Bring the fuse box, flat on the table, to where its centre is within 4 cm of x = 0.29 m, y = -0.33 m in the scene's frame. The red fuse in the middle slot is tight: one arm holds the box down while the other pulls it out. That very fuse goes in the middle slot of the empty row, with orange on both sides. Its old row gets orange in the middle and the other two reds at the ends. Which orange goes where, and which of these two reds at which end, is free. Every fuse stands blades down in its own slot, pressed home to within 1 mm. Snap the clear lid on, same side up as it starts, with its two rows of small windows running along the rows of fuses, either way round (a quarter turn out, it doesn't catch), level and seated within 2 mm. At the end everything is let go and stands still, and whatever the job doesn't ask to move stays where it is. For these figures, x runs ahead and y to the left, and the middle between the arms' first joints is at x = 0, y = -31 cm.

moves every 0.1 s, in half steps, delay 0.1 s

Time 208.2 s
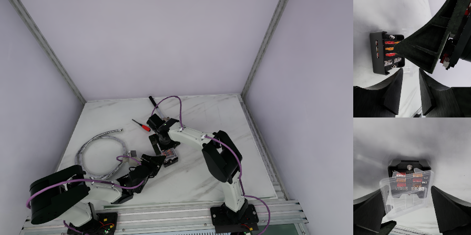C552 R484698348484595528589501546079 L480692335533530590535408518031

L500500500500498500469
L500500500500500500480
L500502500499498502495
L500502500499498502495
L500500500499498502495
L499502502
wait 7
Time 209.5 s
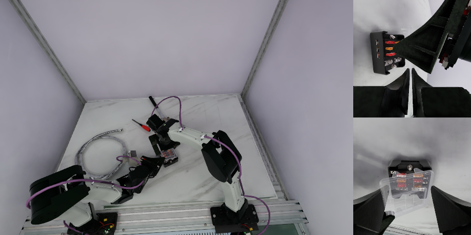C552 R483699348485595528589501546079 L480692335533530589535408518005

R503498500500498500514
R502498501500498500506
R502498501500498500505
L503496502
L503494502
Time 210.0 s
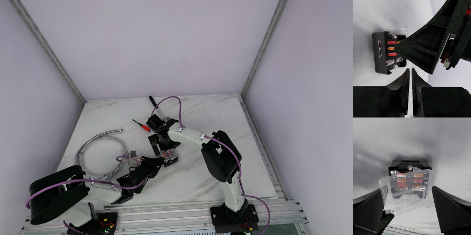C552 R483699348485595528589501546083 L480693335532531589536409519005

L503494502
L503494502
L503494502
R500488500500500503500 L503494502
R499478502504500505500 L503494502
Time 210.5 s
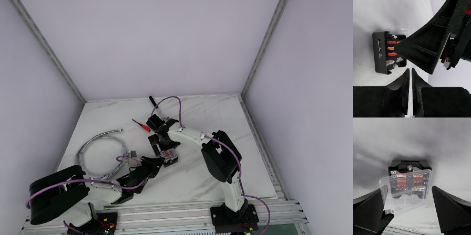C552 R483699348485595528589501546083 L480693335532531589536409519005

R499478502504500505500 L503494502
R497470500 L505498504505500494495
R497464500501500506500 L505502504504500491495
R497462500 L506504502506500489495
R498458499492500501500 L504512501507500488495
R500460493481500495500 L503514500508500486495
R501466486467500487500 L502518497509500484495
R510486477455500480500 L499518494509500484495
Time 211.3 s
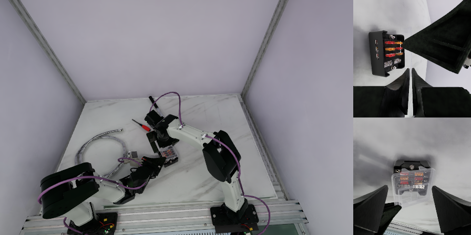C552 R481692350483595527588502547083 L481694336533527590532407517005

R521508466457500480500 L499506494508502486495
R531512456465500483500 L498496496507502488495
R531506456474500488500 L497490498506502489495
R520494467484500495500 L495496496503502492495
R511494479488500499500 L492506494
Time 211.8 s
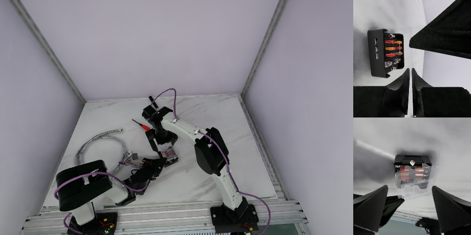C552 R482692349491599513589502546083 L482695336534522591526404513005

R507494485492500501500 L493510492
R505494486493500500500 L490514493
R505494486493502500500 L490516493
R505494486493502500500 L490516493
R504494488493502500500 L493516492
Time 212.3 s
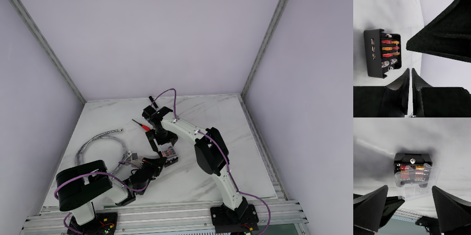C552 R482692348491599512588502547083 L483694336534521592525404512005

R504494488494502501500 L492516491
R504494488494502501500 L493514492
R504496488493502500500 L496508495
R505496486493502500500 L496506495
R504496488493502500500 L496508495
